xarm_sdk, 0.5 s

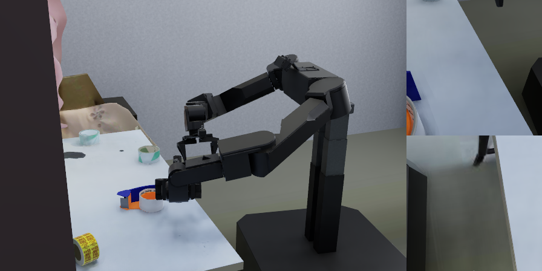R 532 70 113, -2 42 -91, 100 3 0, 99. L 631 214 86, -12 -93 -34, -99 13 1, 99. Base. Camera 823 1656 796, -18 -92 -34, -98 19 0
right.set_servo_cartesian([532.3, 69.6, 112.6, -179.8, -25.0, 91.6])
right.set_gripper_position(842)
left.set_servo_cartesian([630.6, 214.3, 85.6, 178.2, -69.9, -95.6])
left.set_gripper_position(843)
base.move(0.0, 0.0, 0.0)

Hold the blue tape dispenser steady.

right.set_servo_cartesian([532.2, 69.6, 112.4, -179.8, -25.0, 91.6])
left.set_servo_cartesian([630.5, 214.6, 85.7, 178.2, -69.8, -95.6])
base.move(20.1, 14.1, -0.5)
